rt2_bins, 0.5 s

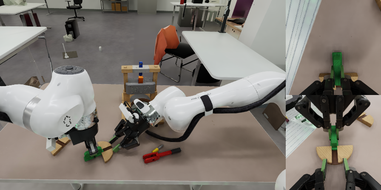R 299 98 19, -41 76 -50, 88 47 0, 34. L 260 170 33, -1 0 -100, 88 48 -1, 14. Camera -78 -1 563, 79 -2 -61, -1 -100 3

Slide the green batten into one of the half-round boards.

0 128 128 128 128 128 128 148 133 120 128 128 128 128 254
